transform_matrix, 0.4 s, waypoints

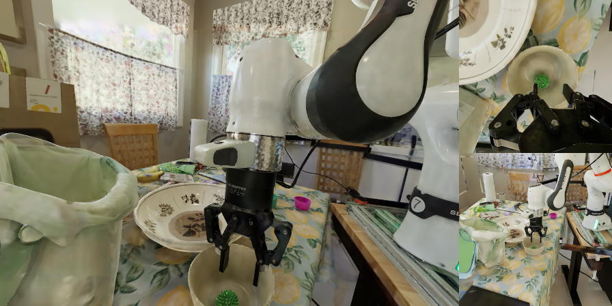R 441 207 83, 1 12 -99, -97 24 2, 53. Camera 436 462 326, 14 -97 -20, -98 -16 8
matrix: -0.245 -0.969 0.005 0.441 -0.962 0.244 0.122 0.207 -0.119 0.025 -0.993 0.083; gripper: 0.053

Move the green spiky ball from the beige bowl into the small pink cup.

matrix: -0.220 -0.975 0.023 0.453 -0.968 0.221 0.122 0.209 -0.124 0.005 -0.992 0.075
